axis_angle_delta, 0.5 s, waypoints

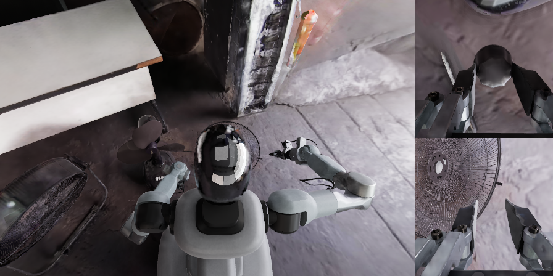R 479 -370 212, 39 40 -83, -4 -89 -45, 28. L 330 198 75, 5 4 -100, 90 -43 3, 35. Camera -190 41 1591, 50 -1 -87, -1 -100 0

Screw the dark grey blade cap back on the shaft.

right position: 0.0 0.0 0.0; gripper: 2.8
left position: -0.5 2.1 15.1; rotation: 0.32 -0.94 -0.13 35.6; gripper: 0.0
